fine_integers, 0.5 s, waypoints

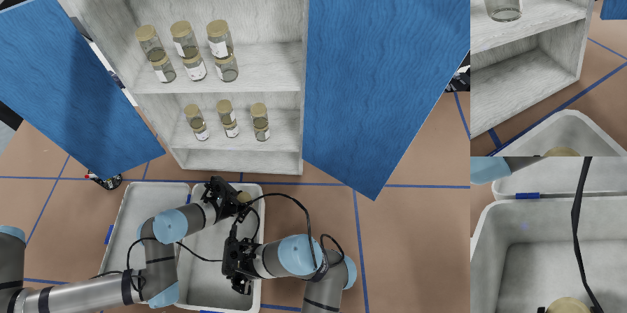R 280 -27 99, 0 62 -79, 100 0 0, 47. L 493 -45 98, 54 -45 -71, -64 -77 0, 48. Camera 149 -198 923, 51 20 -84, 10 -98 -18
28005,-2695,9867,-18368,-18410,-6369,4744,49345,-4511,9762,25241,-9193,10455,4792

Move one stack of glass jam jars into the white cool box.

28012,-2702,7957,-18372,-18367,-6304,5808,49268,-4587,7964,25184,-9146,10466,6305
